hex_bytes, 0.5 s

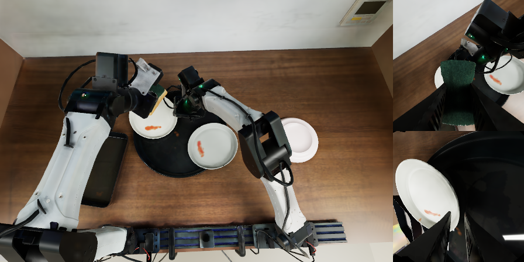R -75 756 369, -48 87 9, 87 47 12, 26. L -139 554 324, 26 81 53, 85 7 -52, 39. Camera 791, 0 93 37, 100 0 0

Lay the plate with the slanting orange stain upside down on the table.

80380880D7FD7F97FFB6F8008008008008008009AF
